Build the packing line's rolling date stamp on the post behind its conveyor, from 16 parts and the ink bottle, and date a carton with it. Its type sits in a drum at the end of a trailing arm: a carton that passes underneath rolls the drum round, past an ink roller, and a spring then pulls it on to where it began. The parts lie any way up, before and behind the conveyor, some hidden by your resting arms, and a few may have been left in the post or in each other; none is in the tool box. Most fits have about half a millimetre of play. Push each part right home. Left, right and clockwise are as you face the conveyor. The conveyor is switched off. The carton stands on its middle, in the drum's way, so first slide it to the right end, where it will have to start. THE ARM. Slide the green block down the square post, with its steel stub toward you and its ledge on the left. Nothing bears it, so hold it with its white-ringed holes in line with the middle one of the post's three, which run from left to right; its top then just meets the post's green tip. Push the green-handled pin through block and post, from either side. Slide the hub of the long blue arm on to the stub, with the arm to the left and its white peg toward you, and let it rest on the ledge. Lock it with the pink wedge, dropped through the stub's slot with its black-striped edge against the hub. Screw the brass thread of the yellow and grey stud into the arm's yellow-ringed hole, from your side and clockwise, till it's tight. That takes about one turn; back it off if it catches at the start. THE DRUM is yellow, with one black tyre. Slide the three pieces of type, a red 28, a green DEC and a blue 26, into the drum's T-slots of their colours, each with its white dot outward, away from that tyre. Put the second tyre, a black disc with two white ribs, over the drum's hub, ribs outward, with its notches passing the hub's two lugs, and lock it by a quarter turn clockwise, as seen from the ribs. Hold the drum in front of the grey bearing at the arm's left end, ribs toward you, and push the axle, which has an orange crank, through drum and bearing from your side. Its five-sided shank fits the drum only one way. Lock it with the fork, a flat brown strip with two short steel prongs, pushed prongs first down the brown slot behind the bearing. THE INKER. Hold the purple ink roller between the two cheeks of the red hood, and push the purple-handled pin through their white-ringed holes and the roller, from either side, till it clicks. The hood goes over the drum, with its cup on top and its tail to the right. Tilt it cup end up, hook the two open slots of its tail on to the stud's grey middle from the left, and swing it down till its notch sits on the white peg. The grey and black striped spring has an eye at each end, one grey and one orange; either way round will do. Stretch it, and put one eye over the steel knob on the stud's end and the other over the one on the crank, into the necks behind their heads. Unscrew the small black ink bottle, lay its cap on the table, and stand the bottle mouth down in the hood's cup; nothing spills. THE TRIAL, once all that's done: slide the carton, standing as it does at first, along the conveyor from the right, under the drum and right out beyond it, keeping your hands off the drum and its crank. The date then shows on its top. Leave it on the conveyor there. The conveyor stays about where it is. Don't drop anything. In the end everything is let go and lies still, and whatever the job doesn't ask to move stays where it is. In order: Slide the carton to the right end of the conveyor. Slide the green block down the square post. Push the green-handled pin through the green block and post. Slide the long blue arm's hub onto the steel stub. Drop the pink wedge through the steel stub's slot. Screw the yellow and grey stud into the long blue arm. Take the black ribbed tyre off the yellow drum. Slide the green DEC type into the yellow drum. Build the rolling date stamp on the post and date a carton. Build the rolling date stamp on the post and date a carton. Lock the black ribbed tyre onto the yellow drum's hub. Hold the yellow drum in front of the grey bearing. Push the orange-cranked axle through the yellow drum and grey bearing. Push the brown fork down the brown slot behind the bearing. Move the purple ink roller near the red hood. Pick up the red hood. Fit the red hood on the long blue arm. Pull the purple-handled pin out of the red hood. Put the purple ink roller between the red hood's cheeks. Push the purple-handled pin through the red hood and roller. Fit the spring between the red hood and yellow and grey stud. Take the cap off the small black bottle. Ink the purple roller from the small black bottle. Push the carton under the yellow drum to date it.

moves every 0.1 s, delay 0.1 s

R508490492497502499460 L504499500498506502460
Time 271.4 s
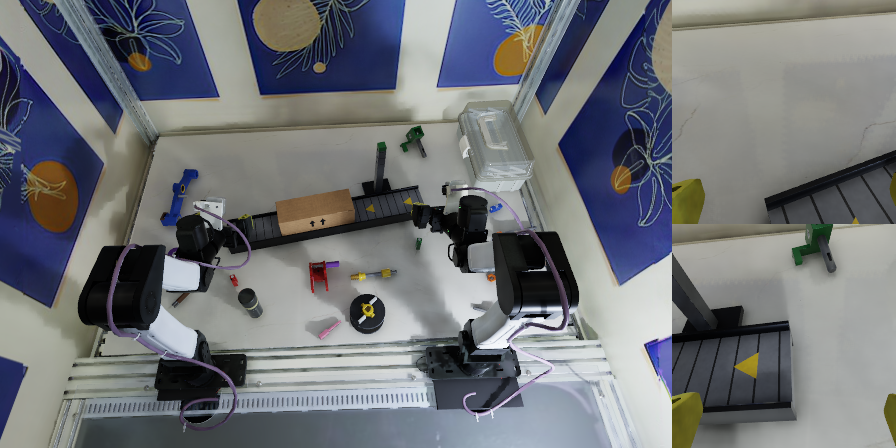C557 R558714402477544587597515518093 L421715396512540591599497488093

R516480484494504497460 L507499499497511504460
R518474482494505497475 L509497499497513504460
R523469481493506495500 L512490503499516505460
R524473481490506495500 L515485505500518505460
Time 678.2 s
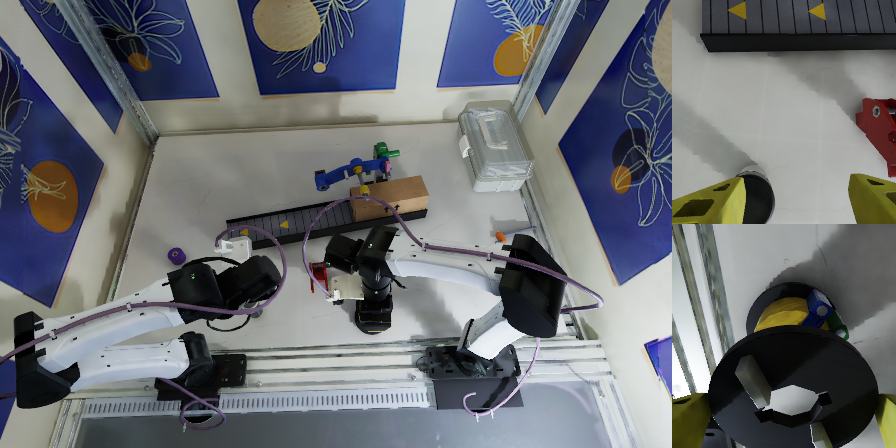C557 R515713331502600498499502600084 L447696343502581559598486516050

R496506504503501503490 L475495510496508503500
R496509505503501503490 L468490516498506501500
R497506504503500503490 L480490511499508500500
R496502504503500503490 L485487512501511499500
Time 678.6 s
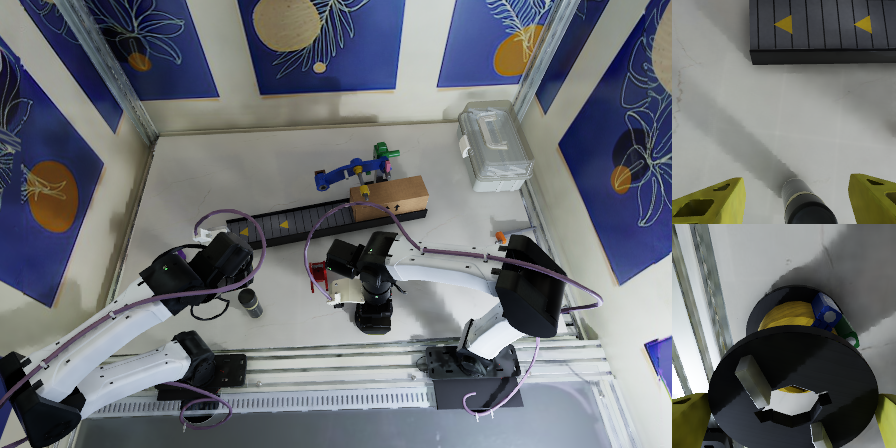C557 R515716330502600499500501600084 L434695346495583555598492520050

R496499505503500502490 L486484517503511499500
R496498504 L478478524505508497500
R498498504 L490476522508510496500
R498498504 L492472525511512496500
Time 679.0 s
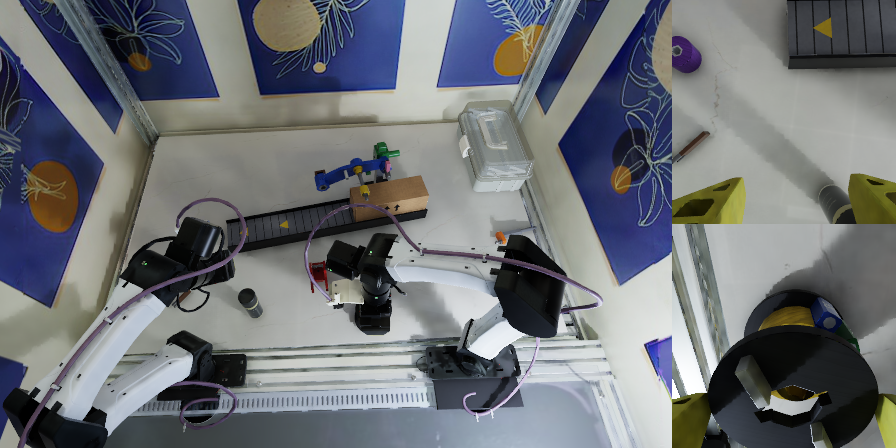C557 R515717330501600499500501600084 L424695349492586550598496522050

R499498504 L490471528513512498500
R500498503 L480467533515509498500
R500498503 L489469530514510499500
R500498502 L489469531515511500500
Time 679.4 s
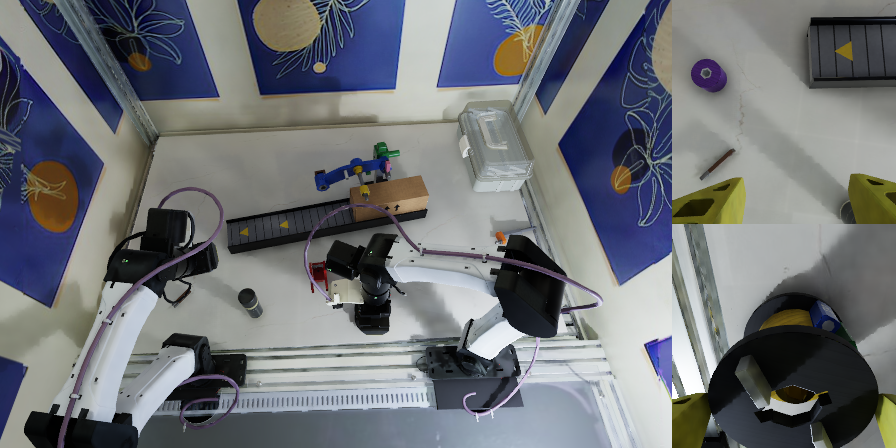C557 R514717331500600499500501600084 L415692353492585552598496522050

R500498502 L487470533515511501500
R500498502 L480470534515508502500
R500498502 L483470533516508502500
R500498501 L488469532516509503500
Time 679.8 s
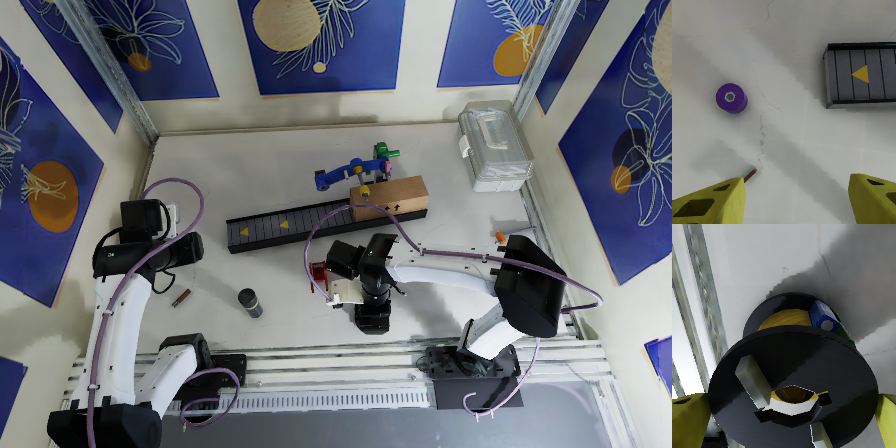C557 R514717331500600500500500600084 L408689357491583555598497520050

R499498501 L491470529515509503500
R499498501 L492470527515508503500
R499498501 L493471525515507503500
R499498501 L495474524514506503500
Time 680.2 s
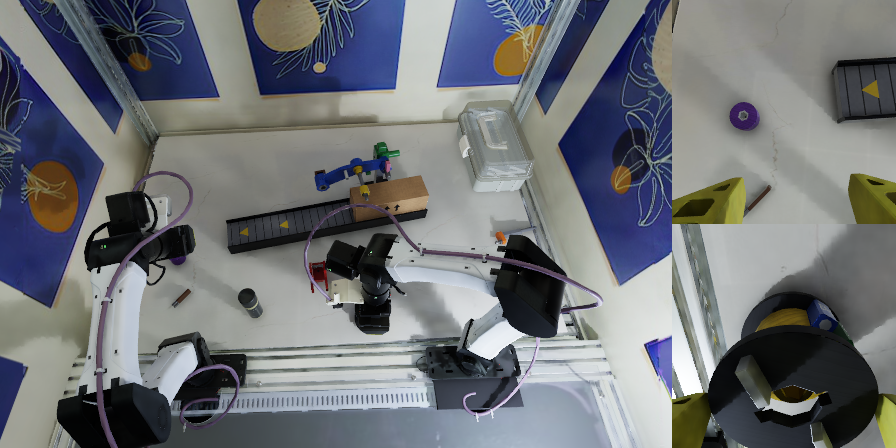C557 R514717331500600500500500600084 L403687361491582557598499517050

R499498500 L495474523514506502500
R499498500 L495474523514506502500
R499498500 L494473522514505502500
R499498500 L495473522514505503500
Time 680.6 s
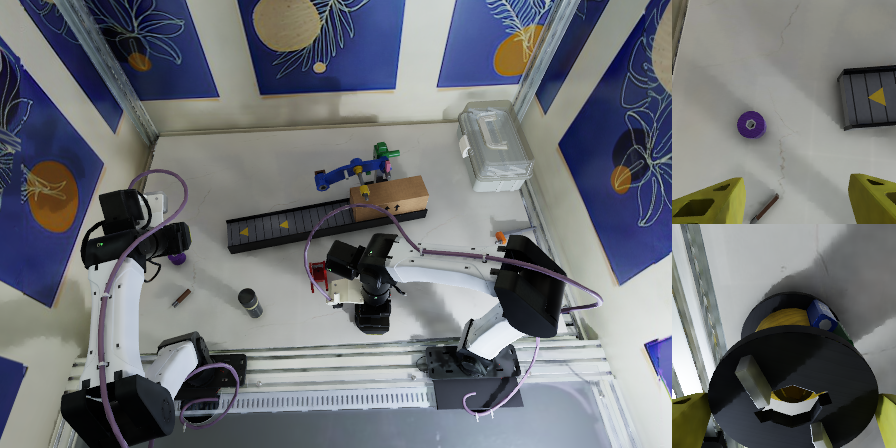C557 R514717331500600500500500600084 L401686363490581558599500517050

L498474520513505502500
L499475519513505502500
L500476518512505501500
L500477517512504501500
